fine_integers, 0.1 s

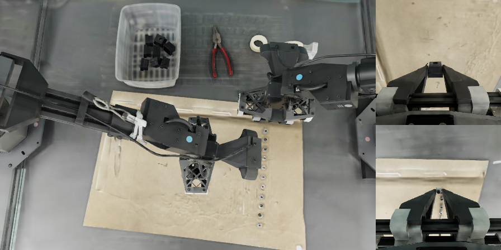R 36 -160 52, 0 3 -100, -6 -100 -3, 7. L -73 -5 52, -2 -1 -100, -100 0 2, 23. Camera -168 -18 788, 24 5 -97, 4 -100 -4
3571,-16049,5151,-31149,892,-64,707,-7280,-495,5232,22057,-22110,-106,2321

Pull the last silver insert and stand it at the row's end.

3393,-16740,4575,-31354,986,28,0,-7469,-519,5276,22108,-22132,-69,0
